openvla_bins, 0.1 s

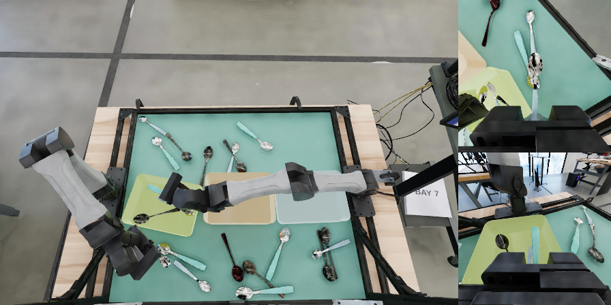R -202 167 995, -78 -9 62, 39 -84 38, 9. L -289 283 898, 28 42 86, -65 74 -16, 12. Camera 1019, -1 -42 -91

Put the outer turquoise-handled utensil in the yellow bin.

128 128 128 128 128 128 125 125 116 124 129 125 126 0
